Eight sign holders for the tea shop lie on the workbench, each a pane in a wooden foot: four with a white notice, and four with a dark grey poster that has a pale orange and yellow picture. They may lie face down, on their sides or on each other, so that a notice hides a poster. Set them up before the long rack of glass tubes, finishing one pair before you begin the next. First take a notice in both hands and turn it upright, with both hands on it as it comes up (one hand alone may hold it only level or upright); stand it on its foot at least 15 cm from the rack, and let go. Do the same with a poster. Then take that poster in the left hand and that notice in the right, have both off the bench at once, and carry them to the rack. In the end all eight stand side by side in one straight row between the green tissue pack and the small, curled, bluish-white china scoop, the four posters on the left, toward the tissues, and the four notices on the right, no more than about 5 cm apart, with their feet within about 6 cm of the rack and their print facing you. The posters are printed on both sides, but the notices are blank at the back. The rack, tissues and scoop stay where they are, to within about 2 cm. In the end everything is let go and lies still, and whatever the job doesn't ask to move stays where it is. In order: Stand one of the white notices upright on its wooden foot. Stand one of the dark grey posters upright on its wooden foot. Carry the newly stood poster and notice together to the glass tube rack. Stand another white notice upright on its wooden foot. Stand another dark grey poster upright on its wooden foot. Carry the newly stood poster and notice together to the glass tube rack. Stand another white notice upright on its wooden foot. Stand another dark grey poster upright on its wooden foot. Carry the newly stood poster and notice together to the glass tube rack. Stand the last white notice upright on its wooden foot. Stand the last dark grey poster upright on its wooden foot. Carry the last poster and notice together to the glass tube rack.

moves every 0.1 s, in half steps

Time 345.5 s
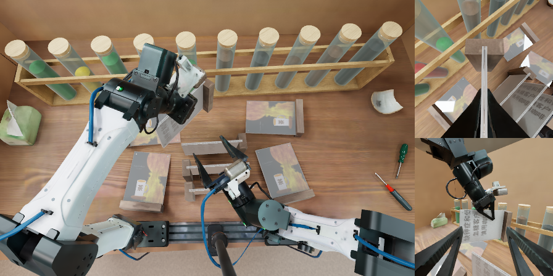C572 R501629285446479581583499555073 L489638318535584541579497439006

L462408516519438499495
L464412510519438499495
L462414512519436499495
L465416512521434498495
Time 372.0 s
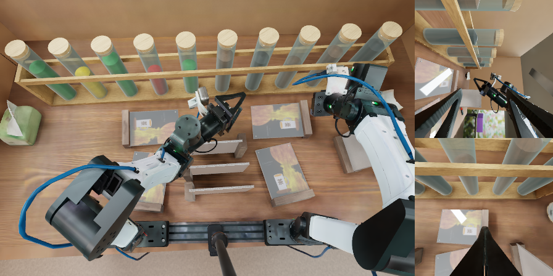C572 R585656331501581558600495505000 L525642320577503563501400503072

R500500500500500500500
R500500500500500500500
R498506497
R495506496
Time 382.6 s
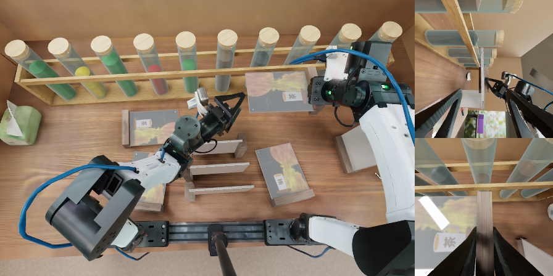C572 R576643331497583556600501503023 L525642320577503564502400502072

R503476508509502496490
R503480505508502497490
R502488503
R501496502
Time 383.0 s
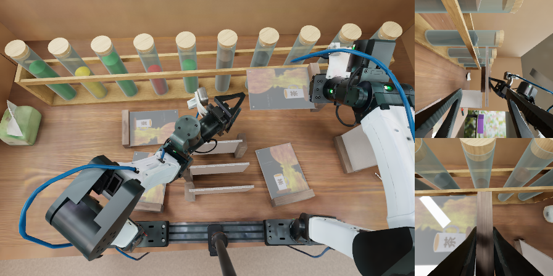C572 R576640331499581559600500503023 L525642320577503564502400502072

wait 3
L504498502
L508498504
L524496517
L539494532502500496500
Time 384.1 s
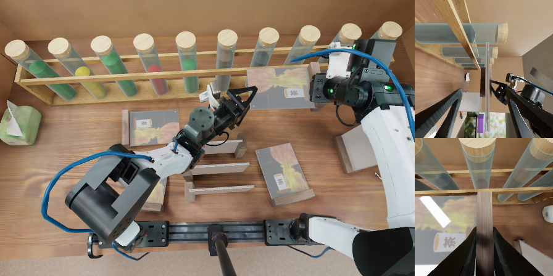C572 R576640332499581559600500502023 L533642325578502563502400501072

L524492532
L520496530
L521496527
L520496525
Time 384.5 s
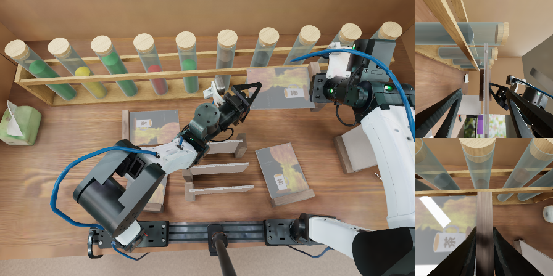C572 R576640332499581559600500502023 L536642328578502563501400501072

L517496522
L516496523
L519496524
L515498521
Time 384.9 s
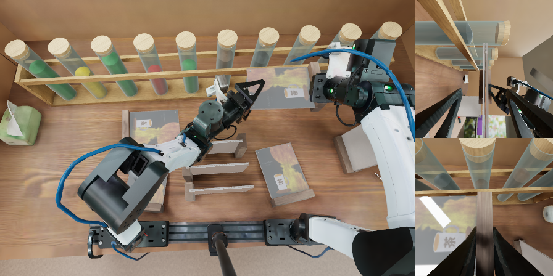C572 R576640332499581559600500502023 L538641330577502563501400501072

L511498516
L507498514501496497460
L507498514501496497460
L506498515501498497460
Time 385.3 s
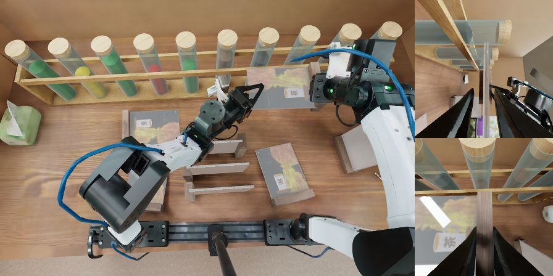C572 R576640332499581559600500502023 L539642330577502564501400501027

L506496515501498497467
L503496512501498497479
R494504499 L501498509501498497495
R493504497 L500498507501498497495
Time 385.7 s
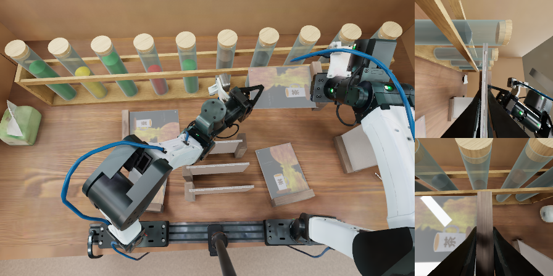C572 R577639332501580559600498501023 L540641331577501563501400501006

R492502498 L500498507501498497495
R492502498 L497498507
R492502498 L497496507
R490502500 L496496505
R490502500 L496496505
R490502500 L496496505
R490502500 L496496505
R490502500 L498496504
R492502498 L498496504
R492502498 L498496504
R492502498 L498496504
R492502498 L498496504
R492502498 L496496505
R492502498 L496498505
R481504496498496508490 L488492501499496506495
R472504495497496514490 L479486497500496510495
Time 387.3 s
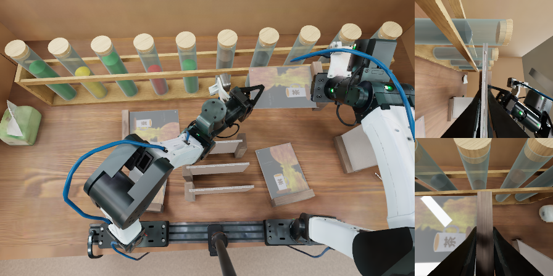C572 R577639332501581559600498501023 L540641331578501563501400501006

R448508487496494527490 L456470489499496523495
R424510482497494538490 L434458482499496534495
R433510483497494531490 L444464482504496527495
R426512478498494533490 L442468479505496528495
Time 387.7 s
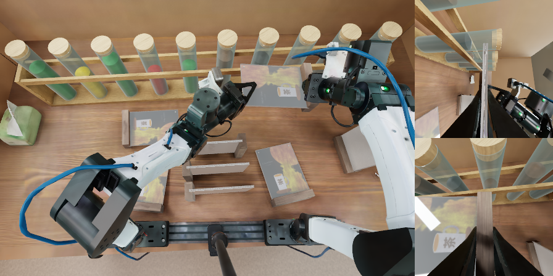C572 R570640331488580559599513502023 L532636330575515564516401504006

R421516469496494537490 L436468474501498533495
R428512472495494532490 L444468475504498527495
R425500476500496532490 L445456480508500526495
R419500473500496536490 L443452476505500533495
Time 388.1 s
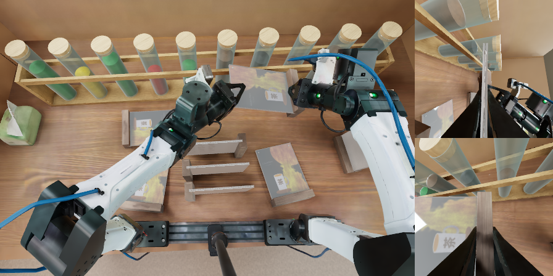C572 R559643328474579556595531502023 L523633326570530564533406508006

R430502475498496533490 L452458480506500527495
R428496477500498532490 L453454481509500528495
R423502473500498536490 L448456480507502532495
R426504473498498533490 L452460480505502528495
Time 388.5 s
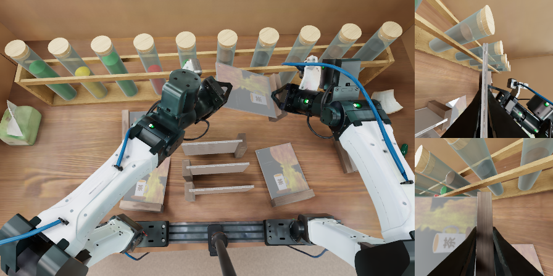C572 R548644325459573555588548502023 L514627323563543564550414510006

R426500473498498533490 L455458480506502527495
R420500472499498534490 L454456478504502531495
R428502472498496533490 L456462479505500528495
R428498472498498533490 L459460479506502527495
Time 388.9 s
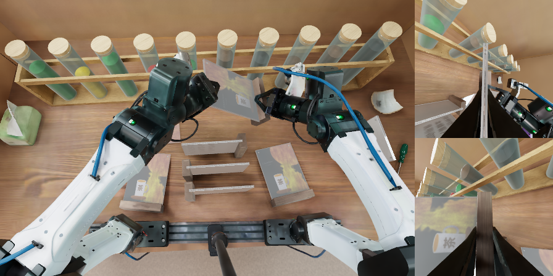C572 R536645323446565554578563502023 L506622321553555564564424511006

R422500471498498533490 L456462479503502529495
R425502472497498531490 L459464479504502527495
R426500473499498530490 L462464480504502527495
R422500471497498531490 L462464480502502528495
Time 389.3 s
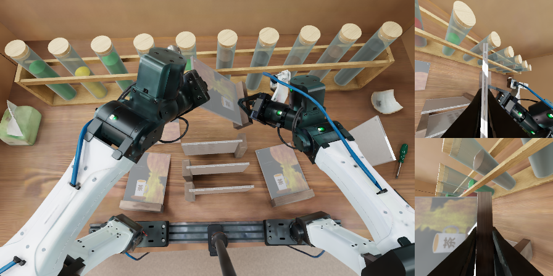C572 R523645320434554552564577502023 L498616318541564564577438513006

R429502471496500529490 L465468480503502525495
R430504473498500528490 L469472483501504526495
R428506472496500529490 L467474484499504527495
R433506476495500528490 L471476486500504524495
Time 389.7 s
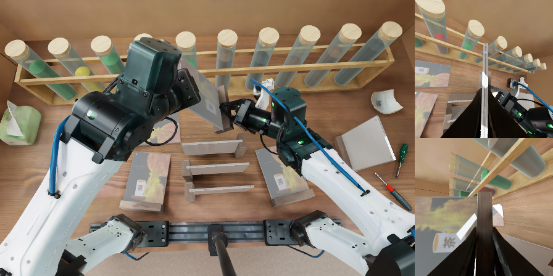C572 R510644316425541552549587502023 L491611314529571564587453513006

R429508478495500528490 L469480487499502527495
R424512477496498529490 L468482485499502530495
R428512477495500528490 L468484485499502527495
R428510477495500525490 L471484486499502527495
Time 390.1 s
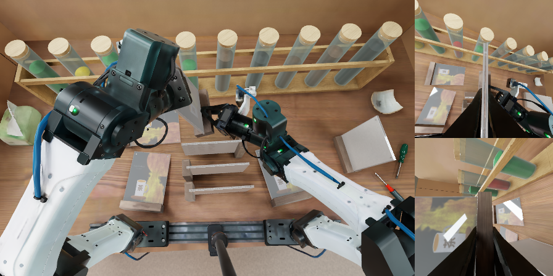C572 R497643313418527550532595501023 L483608312515576563594469516006

R426508478495500528490 L471482486498504528495
R429508481496502527490 L472484488499504527495
R439510481496502522490 L478488489500504524495
R450510483498504518490 L485490489499506520495
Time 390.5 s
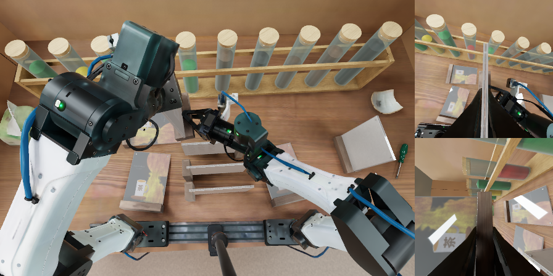C572 R485642310413514548516599499023 L477605309501579561597485518006

R458508488499504516490 L490490492500506517495
R466510492499504513490 L494492495500506514495
R472508495501504509490 L497492495502506511495
R478506496502506506490 L497490495503506508495
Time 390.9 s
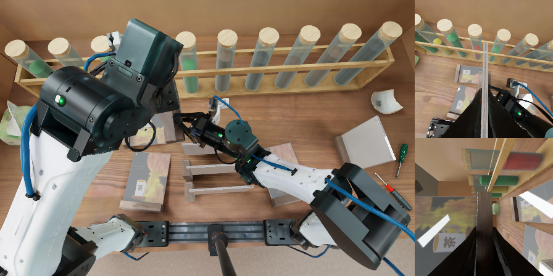C572 R479642308412508547507600497023 L474604308494580559598494518006

R479504497503506505490 L497488495503506508495
R480502499503504505490 L498488497505506507495
R479502502503504505490 L499488498505506507495
R478502500503504505490 L498488497505506507495
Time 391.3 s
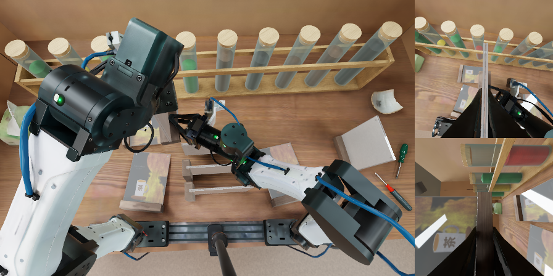C572 R476642307412505547504600496023 L473604308491580559598498518006

R480502499503504505490 L499488496505506507495
R488504501504506502490 L502490496505506504495
R492504503504506499490 L504490499504506502495
R495506503504504499530 L504492499504506499495
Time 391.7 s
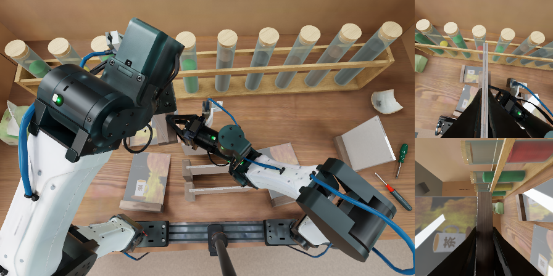C572 R475641307412503547501600496026 L472604307489580559598500518006

R495506503504504499530 L506492498504506499495
R496508505503506498523 L506492498504506499495
R503512515502510496500 L511498495499506496495
R507512517502510496500 L513498494500504493495
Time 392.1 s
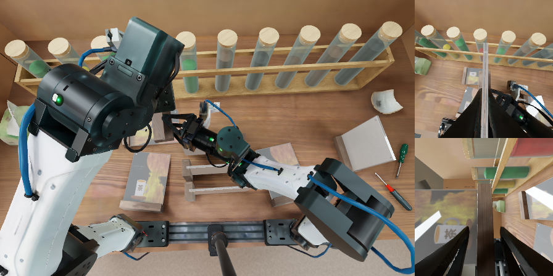C572 R473641305411501545500600498052 L472603308487578561599503517006

R506512515502510496500 L512498492500504493495
R506510513502508496500 L512500492500504493495
R507508510501506497500 L509500492498502494495
R503504505 L506502491498502494495
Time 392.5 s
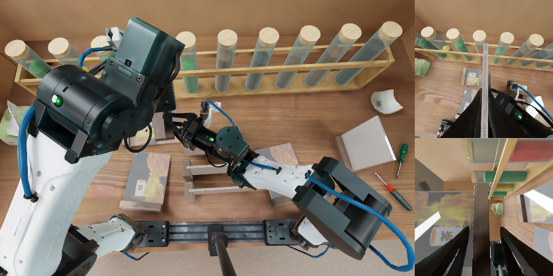C572 R474642307412502548501600499052 L472602308488578562599502516006

R502504503 L507502493
R502504503 L505504494
R503504501 L505506497
L505506497
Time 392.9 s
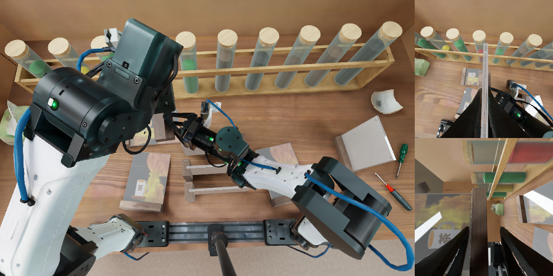C572 R474642307413502549502600499052 L472602308489578562599502516006

L506506498
L506506498
L506506498
L504504499
L504504499
L504504499
L504504499
L504502499
hold
L504500499
hold
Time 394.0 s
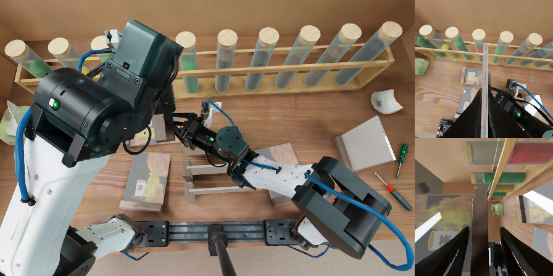C572 R474642307413502549502600498052 L472602308489578561599501516006

R513500491
R525500483
R550498473501500497520
R567492464504500495520 L495498503
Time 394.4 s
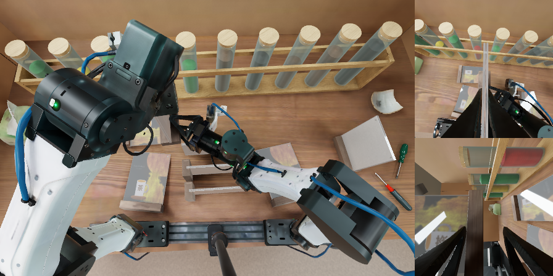C572 R479645305413506549504600496066 L475603306495580559599496513006

R568482465507500495510 L487494506503496508495
R575476478514504488500 L467498505506490513495
R585488493516512477500 L452502504507486517495
R569488501515512480500 L449504503507484517495
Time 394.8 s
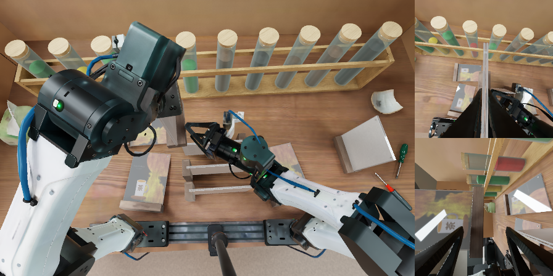C572 R490644300414512550513599498071 L477605306498582558599493513006

R561482504519512482500 L426514495507476517495
R561490504517510479500 L404520488507466517495
R561494504516510477500 L393524486507462517495
R559488505517510479500 L391524485508460519495
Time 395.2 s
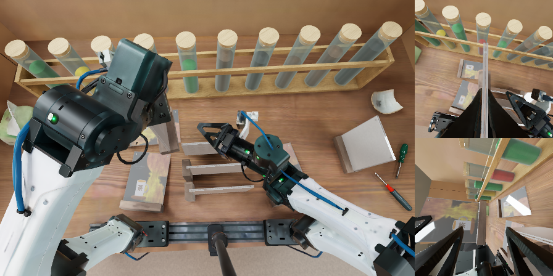C572 R499644300418520554525597502071 L469610303492582556597493524006

R559490505516510477500 L389528484507460517495
R562492506516510477500 L384532480505458518495
R545488506516506484500 L406518487505466518495
R543488507516506484500 L408518486506468520495
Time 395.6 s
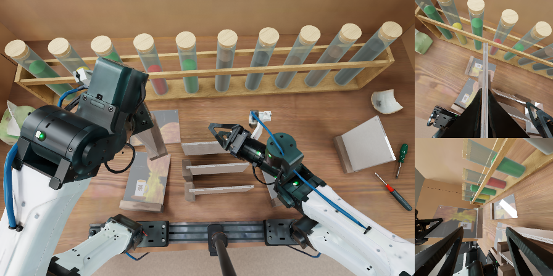C572 R507643300422527557536593505071 L458615300483582555592493539006

R549496505512506479500 L404524483504464519495
R559490505513506477500 L388534475502460521495
R542480508514504485500 L410520482502468521495
R540472512517502486500 L409520480502468521495
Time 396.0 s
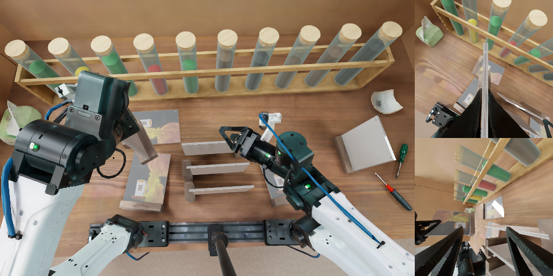C572 R514646299427536558547588505071 L448621297476582552585493552006

R547472512515502483500 L405526478501466519495
R555468513517504479500 L390536471499460520495
R555458513521502478500 L391538468497460521495
R558458514522500475500 L393540467496460519495
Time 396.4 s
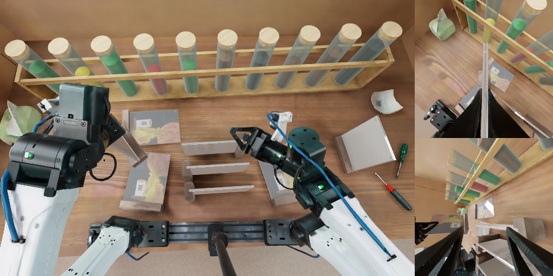C572 R523648299432545559557582504071 L437627295467582547575492566006

R557462512519500475500 L397540466495460521495
R560462513521498474500 L399542465494460519495
R563464510520496472500 L400546464492458520495
R558464511519496475500 L407542464492460520495
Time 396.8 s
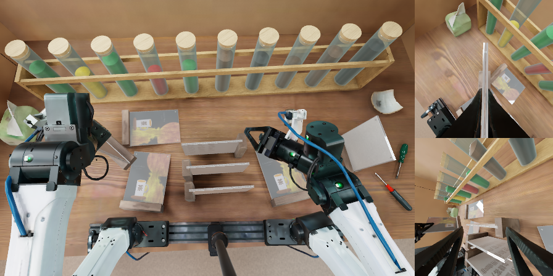C572 R534647299439553559568573504071 L425635292459582539561493579006

R562464509521494471500 L417552467491458518495
R571466507518494466500 L422560471491454518495
R556466508520494472500 L435548472488460518495
R560466510520492469500 L448552477486460519495
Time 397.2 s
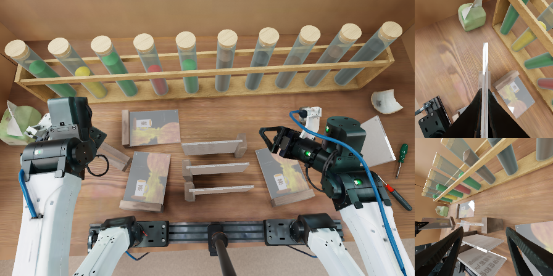C572 R544646299446560559578563507071 L419645291453583530547494588006

R572474506515492465500 L457556483489460520495
R559474508514492471500 L460544484489466520495
R562474509515490468500 L465534478489476520495
R572478502511490466500 L466524479493484522495
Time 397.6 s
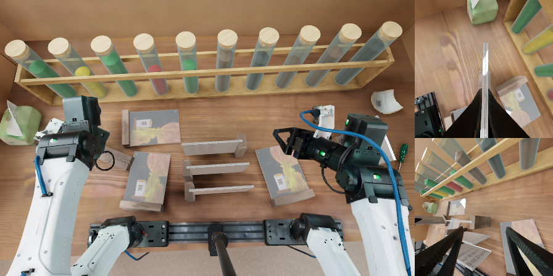C572 R554646298454567558585552508071 L418653292451584523535495594006

R565478506511492470500 L468520478493490522495
R568476504513490469500 L470516477489492520495
R575478500509490467500 L470516474486494519495
R572480502510492469500 L474516472485494517495
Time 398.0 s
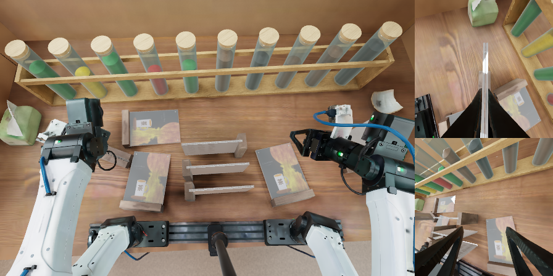C572 R565645297462573557591540509071 L417654293448582524533493594006

R574480502509490467500 L474516472484494516495
R581482495506490467500 L475516471484494516495
R575482497506492469500 L476516473484496516495
R579482495507492468500 L477516470484496516495
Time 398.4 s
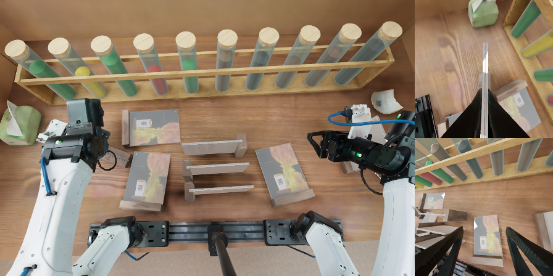C572 R577644296469577556595529512071 L416654293447581524533493594006

R585482490505494468500 L478516471483496514495
R578484490502494472500 L481514472485496513495
R579486487502494472500 L485512479487498509535
R585486483501496473500 L490510485489498505535
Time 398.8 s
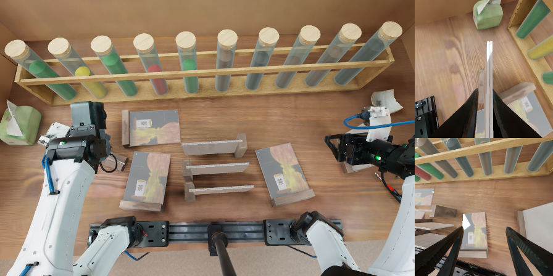C572 R588643293476580555597520513071 L415656290443580519532500595029

R578486483502496474500 L493502493495500503522
R580486482501496477500 L493492500
R583486480501496477500 L493490500
R575488482501498480500 L494490502
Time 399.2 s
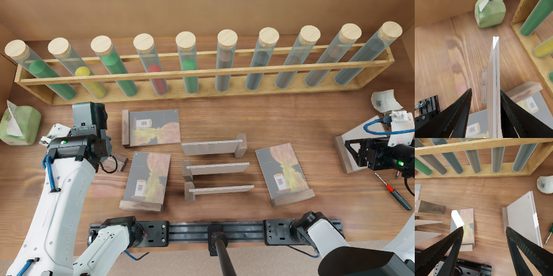C572 R601642291483581556599512512071 L414657289443580517532502595040

R575488482502496482500 L497490502501500502532
R580486479503498483500 L501488502503500501532
R575486482503498486500 L504488502503500501515
R575488482507498488500 L517470500
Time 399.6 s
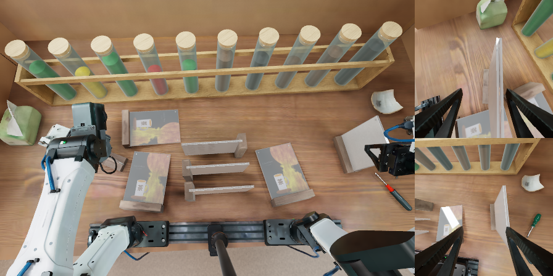C572 R613642287488582556599506511071 L414657288442580515532505595071

R572488485508498490500 L526458499
R564488488509498492500 L527450508512498499500
R541490496507496493500 L528448512514498500500
R523492501505496494500 L527452508512498499500
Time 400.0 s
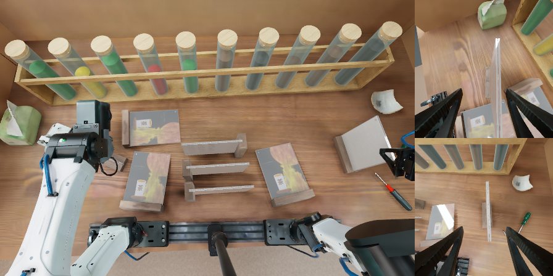C572 R621643286490581558599504512071 L418651286442580515533507594071

R517494503504498495500 L526454509513498498500
R516494501 L522458511514496500500
R517494503 L520464511513496498500
R517494503 L518468509512496499500
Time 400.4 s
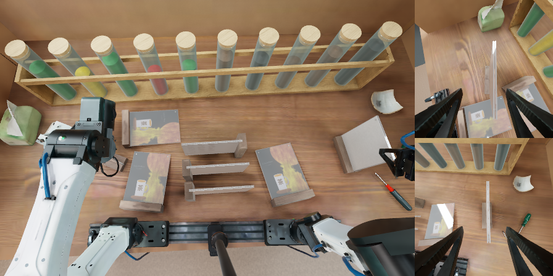C572 R622643286489581558599503514071 L420647286441579516533506594071

R517494503 L518470509511498498500
R516494501 L518472509511498498500
R516494501 L517474510509498499500
R514494503 L514480510509498499500
